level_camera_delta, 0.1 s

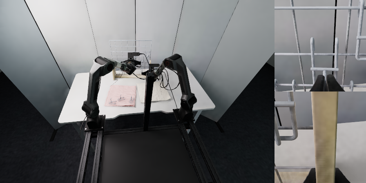R 122 692 980, 1 41 91, 100 -1 0, 11. L -53 557 963, -3 23 97, 100 0 3, 2. Camera 780, 0 70 72, 100 0 0

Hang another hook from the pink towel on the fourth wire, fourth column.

R498499499500500500489 L497505507500499500498
